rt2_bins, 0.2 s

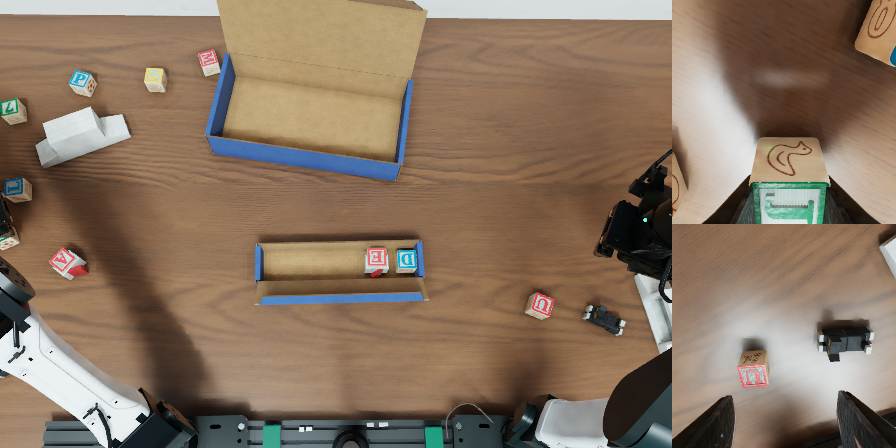R 247 -372 154, 0 0 -100, -44 -90 0, 49. L 313 562 29, 0 0 -100, 45 -89 0, 30. Camera 40 41 903, 32 -2 -95, 0 -100 2

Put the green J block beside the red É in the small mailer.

0 128 128 128 128 128 128 118 136 127 153 133 122 123 205
